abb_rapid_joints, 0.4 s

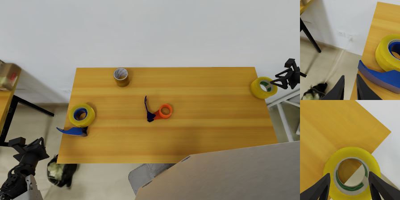R joints 52 -45 -41 76 -22 -11 51, 200 -782 132, 53 12 -84, 24 -97 0, 53. L joints -22 29 11 -102 21 27 17, 504 421 162, 81 -17 -56, -21 -98 0, 17. Torso joints -192. Base. Head -29 68. Camera 184 24 852, 33 -18 -93, -50 -87 0
T_ROB_R: MoveAbsJ [52.1,-45.3,-40.8,75.6,-22.1,-11.4,50.8], vmax, fine, tool0;
T_ROB_R: g_MoveTo 53.3;
T_ROB_L: MoveAbsJ [-21.5,29.2,10.7,-101.9,21.4,27.2,17.1], vmax, fine, tool0;
T_ROB_L: g_MoveTo 16.7;
Set_torso [-191.9];
Set_base [0.0,0.0,0.0];
Set_head [-29.4,68.3];

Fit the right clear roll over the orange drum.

T_ROB_R: MoveAbsJ [45.2,-45.4,-41.6,62.9,-17.8,-7.4,55.9], vmax, fine, tool0;
T_ROB_R: g_MoveTo 54.4;
T_ROB_L: g_MoveTo 16.9;
